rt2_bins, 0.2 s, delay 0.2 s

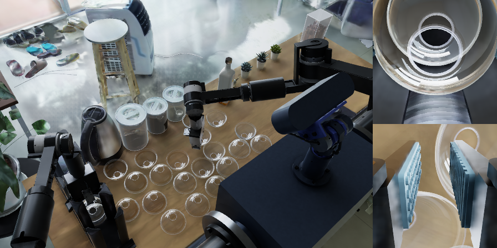R 513 -174 55, 23 -28 -93, 60 -72 36, 19. L 505 319 88, 1 3 -100, 6 100 3, 74. Camera -120 393 1114, 53 -42 -74, -62 -79 0

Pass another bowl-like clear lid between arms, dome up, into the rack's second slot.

0 129 127 127 128 128 128 196 128 128 123 128 128 128 30
